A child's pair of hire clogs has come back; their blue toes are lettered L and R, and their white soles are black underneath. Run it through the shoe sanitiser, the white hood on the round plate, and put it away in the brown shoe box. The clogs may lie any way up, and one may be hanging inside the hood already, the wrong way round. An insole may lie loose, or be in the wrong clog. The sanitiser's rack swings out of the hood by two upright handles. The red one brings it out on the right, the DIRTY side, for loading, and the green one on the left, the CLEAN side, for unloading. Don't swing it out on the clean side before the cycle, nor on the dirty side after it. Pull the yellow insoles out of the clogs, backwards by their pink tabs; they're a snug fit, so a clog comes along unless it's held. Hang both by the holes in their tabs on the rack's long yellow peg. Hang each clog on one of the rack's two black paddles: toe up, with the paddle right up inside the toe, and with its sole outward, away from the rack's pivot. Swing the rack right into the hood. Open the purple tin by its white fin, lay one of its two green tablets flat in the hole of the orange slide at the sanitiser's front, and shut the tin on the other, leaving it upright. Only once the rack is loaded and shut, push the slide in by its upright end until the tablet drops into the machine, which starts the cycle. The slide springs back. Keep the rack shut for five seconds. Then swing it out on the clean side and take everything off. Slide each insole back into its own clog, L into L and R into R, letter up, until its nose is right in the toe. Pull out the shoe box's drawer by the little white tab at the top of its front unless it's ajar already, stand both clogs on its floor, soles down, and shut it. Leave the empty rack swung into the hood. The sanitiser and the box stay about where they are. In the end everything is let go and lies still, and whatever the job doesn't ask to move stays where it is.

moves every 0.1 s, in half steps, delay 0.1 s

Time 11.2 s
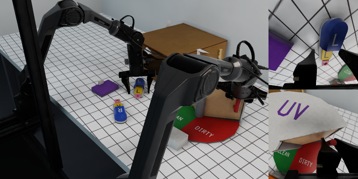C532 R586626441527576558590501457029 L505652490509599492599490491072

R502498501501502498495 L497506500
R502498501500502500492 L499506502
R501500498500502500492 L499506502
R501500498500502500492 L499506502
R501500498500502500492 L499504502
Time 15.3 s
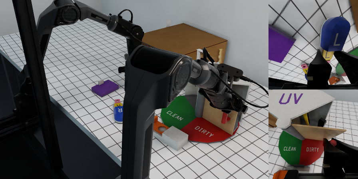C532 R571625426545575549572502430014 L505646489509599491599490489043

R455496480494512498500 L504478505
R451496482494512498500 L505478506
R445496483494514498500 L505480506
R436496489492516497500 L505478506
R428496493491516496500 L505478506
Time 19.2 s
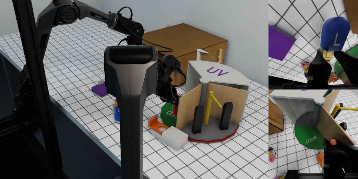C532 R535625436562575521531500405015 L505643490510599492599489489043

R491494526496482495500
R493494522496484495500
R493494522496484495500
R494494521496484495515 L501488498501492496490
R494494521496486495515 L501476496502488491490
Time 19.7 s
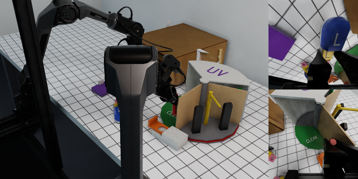C532 R534625437562575522533500406018 L505643490510599492599489490043

R498494513498490496509 L500458490503478482490
R499496502498496496500 L499446484504470475490
R497488500 L499440482503464470490
R498480499495498496500 L500438480503464467490
R500462497 L497440480498464466490
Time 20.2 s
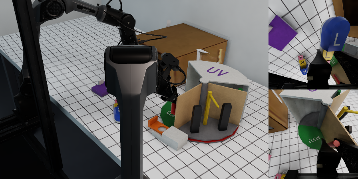C532 R534625440561575526538501407030 L505632488525597499597475507043

R498448496 L495440481497464465490
R496440489 L493442480494466465490
R492434484 L491442478492466464490
R482442484492496497500 L489444479491466463490
R475454483485490496500 L487444480489468462490
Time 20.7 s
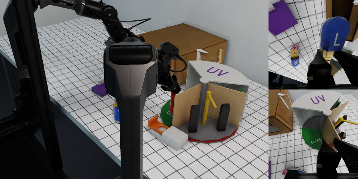C532 R533615442561574528541501409030 L502618485546588507584454530043

R470468490478476496500 L485446481489470462490
R471476495474468495500 L485446481486470462490
R472478501471462495500 L480448480485470461490
R470478503472460494500 L479450481483472459490
R469478504472460494500 L476452482483474459490
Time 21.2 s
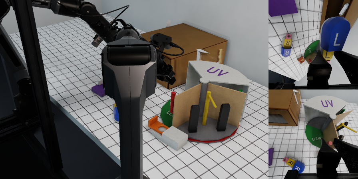C532 R528609445557576533559490420030 L497606481565575513561438550043

R468480503473458492500 L475454483482474458490
R468478503473458492500 L480462487484480465490
R468480503474458491500 L484472491486484472490
R468478503474458491500 L494484495491492483490
R468480503474456491500 L501492498494496491490
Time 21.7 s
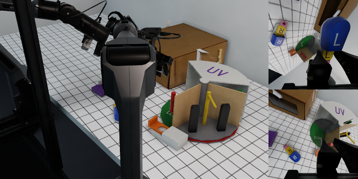C532 R522605449550577539579477444030 L492598478578560517537433564043

R468482503476456489500 L506498499
R468482503477456490500 L504500501
R465482503478456489505 L504500501
R465482503478454489505 L506500502
R464482505480454487500 L505500504
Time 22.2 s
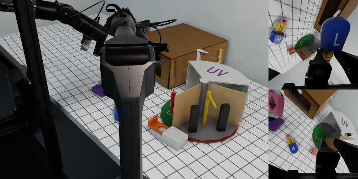C532 R517601452543579544590465474033 L491597477579559516536434566043

R464482505481454488500 L505500504
R462482504482454487500 L505500504
R462482504482454487500 L504500501
R462482504484454485500 L504500501
R462480504485454483500 L504500501
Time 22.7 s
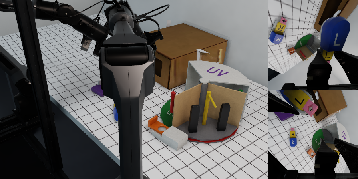C532 R511595456535579551589455507034 L491597477579559516536434566043

R462482504485454483505 L506500502
R460482503487454485505 L506500502
R460482503488454483500 L505500504
R460482503488452483500 L505500504
R459480504489452482500 L506500502
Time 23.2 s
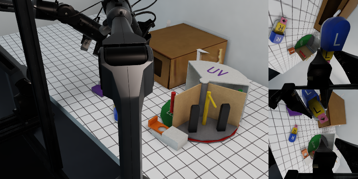C532 R505590458528578557576446537039 L491597477579559516536434566043

R459480504491452483500 L504500501
R458480503492454481500 L504500501
R459480501492454481500 L505500504
R459480501493456482500 L505500504
R463484499495460484500 L506500502
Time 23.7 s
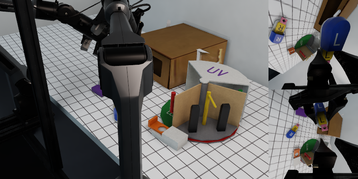C532 R499584461519576563552438559039 L491597477579559516535434566043

R471494495493472490500 L504500501
R480506500494484495500 L504500501
R485512503496490499500 L505500504
R488516503494494501500 L505500504
R489516504494496501500 L505500504
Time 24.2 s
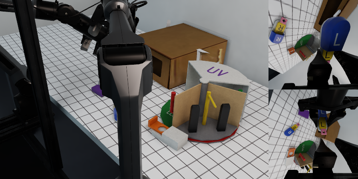C532 R496582463515575565538435566039 L491597477579559516535434566043

R492518504 L506500502
R491518506 L504500501
R491516506 L504500501
R492512501 L506500502
R492508497 L506500502
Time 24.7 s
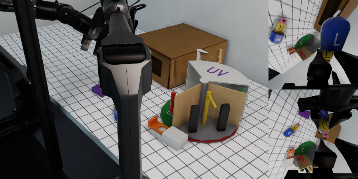C532 R496585465515575564537436567039 L491597477579559516535434566043

R494504495 L505500504
R492506494 L505500504
R492506494 L506500502
R492506494 L504500501
R492506494 L504500501
R492506494 L505500504
R492506494 L505500504
R495506494 L505500504
R496504495 L504500501
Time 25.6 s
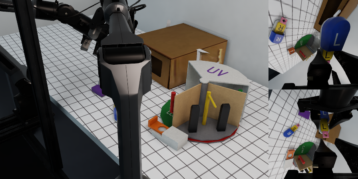C532 R495586465514575564537436567039 L491597477579559516535434566043

R498504496 L504500501
R499504494 L504500501
R499504494 L506500502
R499504494 L506500502
R499504494 L505500504
R499504494 L505500504
R499504494 L506500502
R499502494 L504500501
R500502497 L506500502
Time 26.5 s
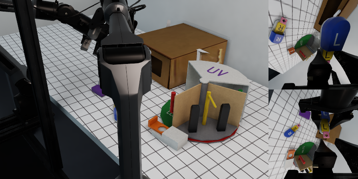C532 R495586465514576564537436568039 L491597477579559516535434566043

L505500504
L505500504
L506500502
R499502504500502503500 L504500501
R497506510 L504500501
R498512519499504504500 L506500502
R499516524500506507500 L505500504
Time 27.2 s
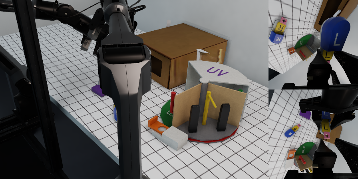C532 R495587465514576563538437568039 L491597477579559516535434566043

R500518523500506507500 L505500504
R504518518499506504500 L505500504
R508516516500506503500 L504500501
R509514514 L504500501
R509508514 L506500502
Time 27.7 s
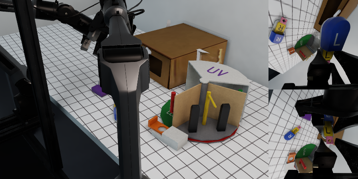C532 R494591469513578561540440569039 L491597477579559516535434566043

R509504514 L506500502
R509500512 L506500502
R508496509 L506500502
R507494508 L505500504
R507494508 L505500504
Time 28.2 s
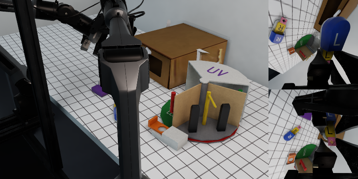C532 R494593470513578561540440569039 L491597477579559516535434566043

R507494508 L506500502
R507494508 L504500501
R505494506503502502461 L506500502
R506494505503502502461 L505502504
R505496504503502502476 L505500504
R505496504504502501481 L506500502
R504496505503502500481 L504502501
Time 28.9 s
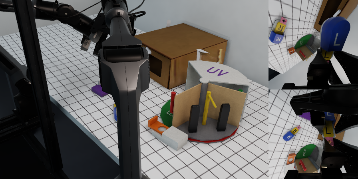C532 R495593470513578561541440568020 L491597477579559516535434566043

R502496504503502500481 L504502501
R503496502 L505500504
R503496502 L505500504
R503496502 L506502502
R502496504 L504500501
R506494499 L504500501
R508492496 L505502504
R515488487 L505502504
R521484479 L505500504
R530478467 L504500501
R535472461 L505502504
R544464453 L502502507
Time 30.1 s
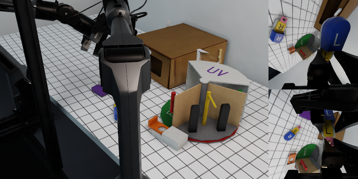C532 R496592468512578562542440568020 L492597476580559515536434566043

R544464453 L504502508
R532476464 L502504507
R523478470 L502504507
R516478472 L502504507
R512480471 L502504507
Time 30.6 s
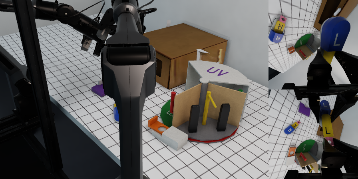C532 R502586461513577562542439567020 L492597476580558516535433566043

R509480472 L502504507
R508484476 L502504504
R506486479 L502506504
R503486480 L502506504
R503486480 L502506504
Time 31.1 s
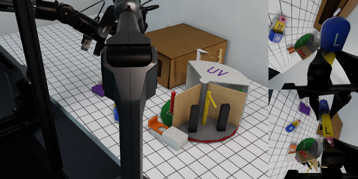C532 R503583458514577562542438567020 L492597477580558516535433566043

R504484478 L502504504
R503490482 L502504504
R502494487 L502506504
R501496488 L502506504
R503498490 L502506504
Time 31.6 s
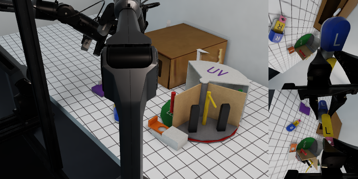C532 R503581456514577563542438567020 L492597477580558516535433566043

R502498491 L502506504
R502498491 L502506504
R502498491 L502504504
R502498491 L504502505
R502498491 L504500505
R502498491 L502500504
R502498491 L503502502
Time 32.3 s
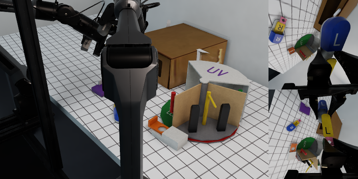C532 R503581456514577562542438567020 L492597477580558516535433565043

R502498491 L503502502
R502500494 L503500502
L503500502
L503500502
L503500502
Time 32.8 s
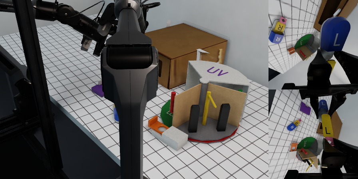C532 R504581455514577562542439567020 L492597477580558516535433565043

L503502502
L503502502
L503500502
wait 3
L505500506508502499490
L508498509517504498490
R505500496499504504490 L511494516530510497490
R513502492500508507490 L512492517538514499490
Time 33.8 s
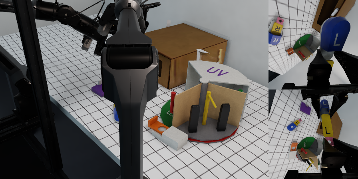C532 R504581455514577562542439567020 L492596478581556518534430562043

R525504484499516514490 L515488517546518500490
R533504480498524519490 L516486515549520502490
R535506477499528522490 L516486512550520500490
R537506475499530522490 L516484512550520500490
R535508474500530523490 L517482508550520500490
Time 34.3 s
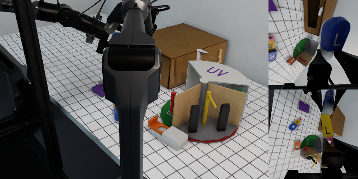C532 R510582451514579559555444562020 L495593482584549525539415535043

R535508474500532523490 L518482506552522502490
R535508474500532523490 L519482502550522500490
R535508474499532524490 L518482499550522500490
R536510469501534526490 L518484496550522500490
R537512468499536527490 L518482496552522502490
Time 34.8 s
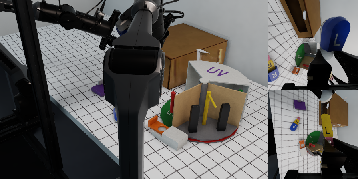C532 R518583445514582556575454548020 L498590484587540528541409500043

R538514466499540527490 L519482492552522502490
R539514465501542528490 L518482489550522500490
R538516463501542528490 L518482486550522500490
R537516465503542530490 L518482486550520500490
R534516465503542530490 L518482483550520500490
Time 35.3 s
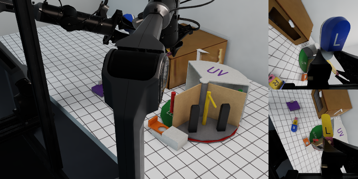C532 R526586437514585552592470524020 L501586484591531527539415464043

R533514467503542530490 L517484481550520500490
R530514467503542530490 L517484478548520499490
R530516467503542530490 L518484476547520498490
R527518468501542528490 L517484475547522498490
R527518468501544528490 L516484472545522497490
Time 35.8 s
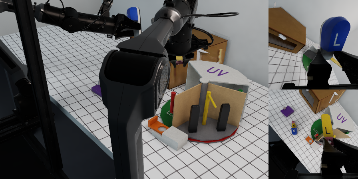C532 R533589430512586549599489495020 L504582481595522523532433433043

R526516469504544528490 L516486469548522496490
R525516471504542528490 L514486468548522496490
R523516473504542528490 L513488467548522496490
R522516474504542528490 L512490464548524496490
R521516473504542528490 L512490461548524496490
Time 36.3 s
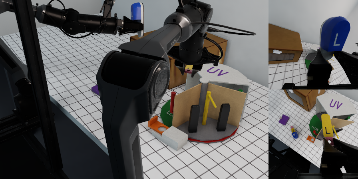C532 R539593423510588547594507466020 L507579477598514515520458411043

R519518475505542529490 L512492458548524496490
R519518475505542529490 L510494460548524496490
R518518476507544528490 L510496457546524495490
R519516479505544526490 L507496455546524495490
R519514482505544526490 L507498455546522495490
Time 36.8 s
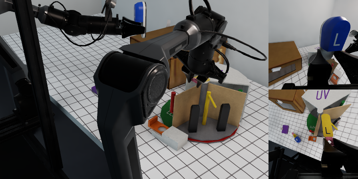C532 R542597417506589546576525441020 L509577470600508503504490401043

R521514483508542526490 L504500452545524494490
R519514482508542526490 L504502452545524494490
R518514483508542526490 L500504450543526493490
R518514486508542526490 L500504450543526493490
R518514489508544526490 L497506448543526493490
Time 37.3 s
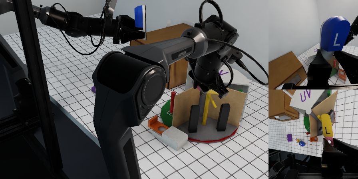C532 R546600412503588547550539423020 L509576462599505489488523403043

R520514490508544526490 L497508448543526493490
R520514490508544526490 L496510446542526492490
R520514490508542526490 L493512447540526490490
R519516492508542526490 L490512447540528490490
R519516492509542527490 L488516446540528490490
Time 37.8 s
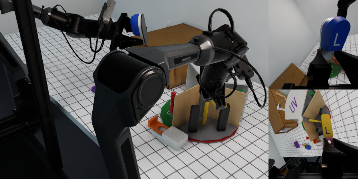C532 R548603409501587550517549414020 L508577453596504473475552419043

R518518493508542529490 L486518446540528490490
R519518495508542529490 L486518446538528489490
R518518496508542529490 L483520447537528488490
R520522497507542530490 L480522447537530488490
R520524497507542530490 L477524447537530488490
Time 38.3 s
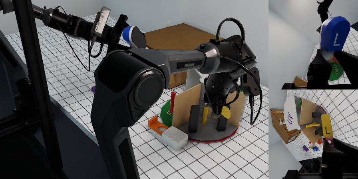C532 R551605407500584554482554417020 L506579443590506457468576443043

R521524499506542532490 L474526448536532489490
R520524500506542532490 L478522456527526491490
R520524500506542532490 L482520464520522493490
R519524502506542532490 L490514477512514497490
R519524502506542532490 L492510487504506501490
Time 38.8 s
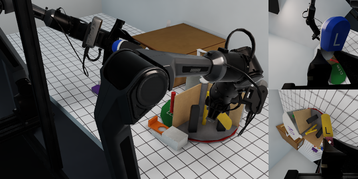C532 R554608406498581558450550429020 L501582435581510443467589468043

R518524503507540533490 L498508493
R519526505506540535490 L499506494
R519526505506540535490 L499504494
R518526506506540535490 L500504497
R517526508505540536490 L500504497
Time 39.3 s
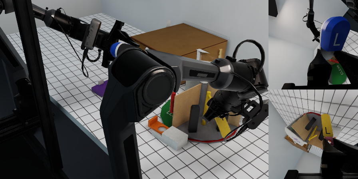C532 R556611406497578563423538449020 L501583434580511441467590471043

R518526509505538536490 L500504497
R517526511505538536490 L500504497
R517526511507538538490 L500504497
R516528512505538539490 L500504497
R516528515505538539490
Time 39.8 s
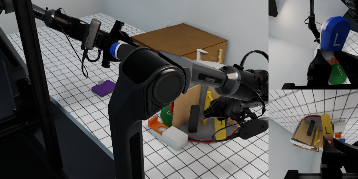C532 R559615408495574567406520471020 L501583434580511441467590471043

R512526517503532535490
R509524517502526527490
R508520519501520521490
R506516515501512516490
R502514517500508510490
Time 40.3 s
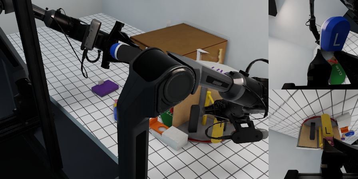C532 R562618410495571570401503490020 L501584433580511441465589470043

R497510520500504507490
R499508524
R501508518
R502506514
R503506510
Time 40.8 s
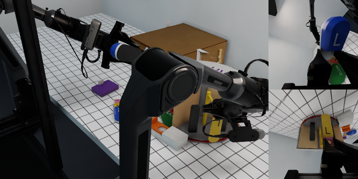C532 R561619413495571570400500492020 L501584433580511441465589470043

R504506508
R504504508
R504504508
R504506508
R502506507
R502506507
R502506507
R502506507
R502506507
R502504507
R501502506
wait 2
